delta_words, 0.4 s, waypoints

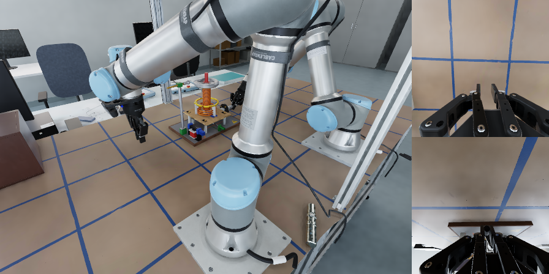R 163 534 1182, -54 70 -46, 65 0 -76, 13. L -257 421 655, 0 100 0, -65 0 76, 27. Camera 579, -1 54 84, 100 1 0

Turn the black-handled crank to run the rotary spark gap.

R right 6 down 3 near 7 tipaway 0 close 13 L right 0 tipaway 0 open 1
